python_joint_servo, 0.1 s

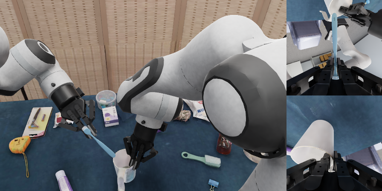R joints 20 -1 3 -148 33 124 -13, 299 -29 140, -43 31 -85, -55 -84 -2, 7. L joints -8 -2 10 -131 -36 76 -49, 306 100 306, -68 -58 -45, 43 -81 40, 6. Camera -152 -30 850, 75 -4 -66, -5 -100 1
right.servo_j([0.353, -0.021, 0.045, -2.578, 0.568, 2.160, -0.227])
right.gripper.move(0.007)
left.servo_j([-0.147, -0.029, 0.169, -2.288, -0.626, 1.324, -0.857])
left.gripper.move(0.006)

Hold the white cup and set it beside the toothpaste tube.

right.servo_j([0.366, -0.071, 0.059, -2.637, 0.612, 2.205, -0.225])
right.gripper.move(0.000)
left.servo_j([-0.149, -0.063, 0.165, -2.314, -0.639, 1.312, -0.945])
left.gripper.move(0.000)
